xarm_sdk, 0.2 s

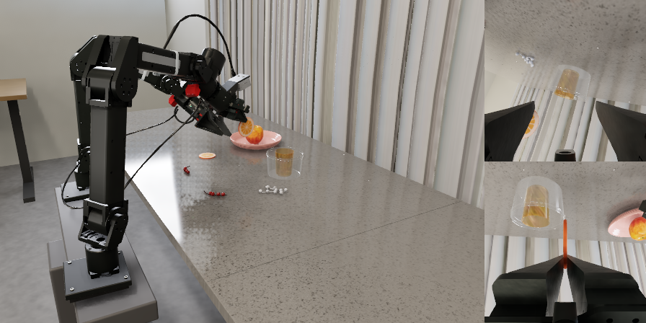R 422 8 175, 74 20 -65, -25 97 1, 3. L 407 120 108, 50 -68 -54, 63 71 -31, 73. Camera -31 -1004 457, 38 86 -34, 91 -41 0
right.set_servo_cartesian([422.0, 7.6, 175.5, 179.4, 49.8, -165.8])
right.set_gripper_position(35)
left.set_servo_cartesian([407.1, 119.5, 108.4, -150.3, 51.7, 162.3])
left.set_gripper_position(741)

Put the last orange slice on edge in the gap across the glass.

right.set_servo_cartesian([422.0, 7.7, 175.5, 179.3, 49.9, -165.8])
right.set_gripper_position(0)
left.set_servo_cartesian([404.6, 135.9, 99.3, -153.3, 42.5, 166.6])
left.set_gripper_position(753)
